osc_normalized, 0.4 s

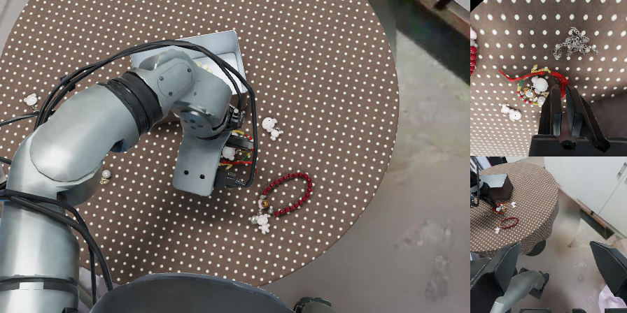R 156 -277 192, 75 35 -56, 36 -93 -10, 82. L 298 70 12, 0 0 -100, 12 99 0, 5. Camera 103 7 718, 25 4 -97, 16 -99 0

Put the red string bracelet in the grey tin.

[0.000, 0.000, 0.000, 0.000, 0.000, 0.000, -1.00, 0.002, 0.000, 0.096, 0.000, 0.002, 0.000, 1.00]
